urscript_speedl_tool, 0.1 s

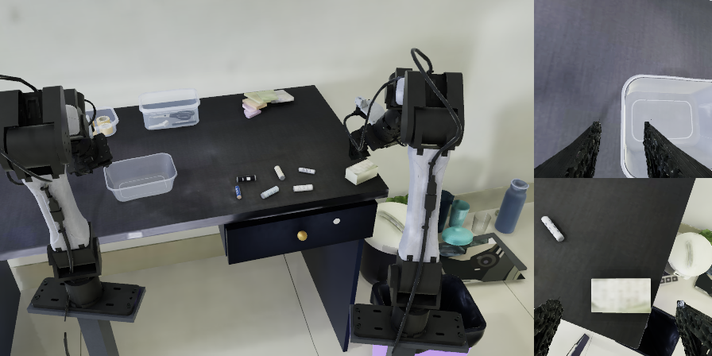R 251 728 1100, -30 85 43, 83 1 56, 94. L -406 726 1027, -1 81 59, 92 -22 32, 39. Camera 819, 0 60 80, 100 0 0

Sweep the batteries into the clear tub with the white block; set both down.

speedl(in_tool([0.000, 0.000, 0.000, 0.02, 0.01, 0.02]), a=5) # right
rq_move(0) # right
speedl(in_tool([0.000, 0.000, 0.000, 0.00, 0.00, 0.00]), a=5) # left
rq_move(151) # left
